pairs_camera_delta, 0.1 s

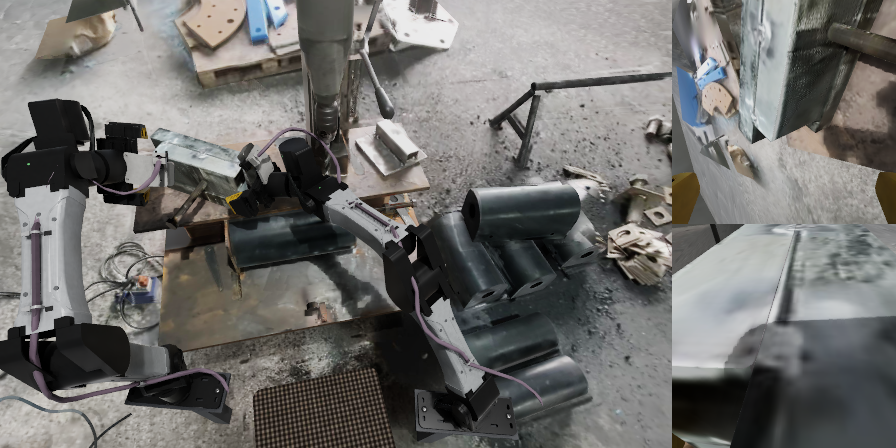R -223 -90 865, -93 -3 35, 25 -76 60, 93. L -379 -119 731, 10 -21 97, -7 97 22, 94. Camera 885, 1 -57 -82

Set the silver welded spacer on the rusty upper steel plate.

R: position x=+15 y=-28 z=-40 rotation rx=+2.5 ry=-0.3 rz=+6.1 grip=+1 | L: position x=+0 y=+0 z=+0 grip=-1
